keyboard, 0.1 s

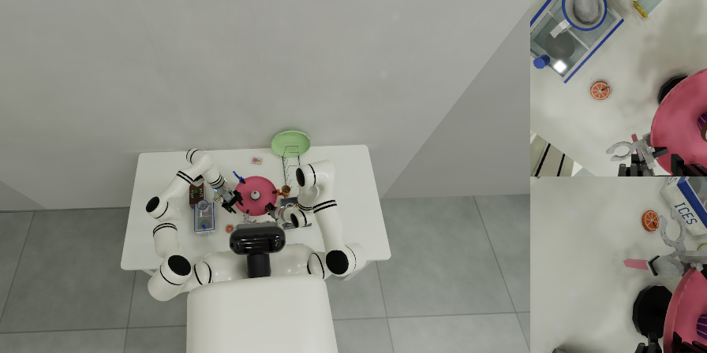R 2 1324 516, -36 84 40, -57 -54 62, 17. L -133 1249 508, 32 93 -17, 65 -9 76, 37. Camera 1438, -1 89 46, 100 1 0

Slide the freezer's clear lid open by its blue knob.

R> d4 r9 s5 L> a11 r1 w11 i2 e5 j1 z9
